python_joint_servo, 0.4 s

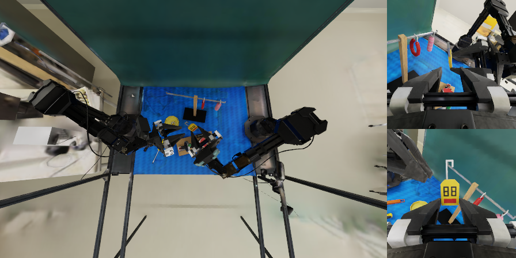R joints 35 15 0 -79 89 84, -66 -3 320, 83 53 -18, 55 -76 35, 33. L joints -35 -16 28 -99 -56 63, -76 60 347, 38 -89 -24, -83 -44 35, 28. Camera -158 7 802, 20 0 -98, 1 -100 0
right.servo_j([0.603, 0.263, -0.006, -1.383, 1.553, 1.464])
right.gripper.move(0.033)
left.servo_j([-0.611, -0.280, 0.494, -1.729, -0.984, 1.105])
left.gripper.move(0.028)

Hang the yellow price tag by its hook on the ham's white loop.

right.servo_j([0.603, 0.262, -0.007, -1.383, 1.553, 1.465])
right.gripper.move(0.021)
left.servo_j([-0.565, -0.231, 0.474, -1.704, -0.956, 1.031])
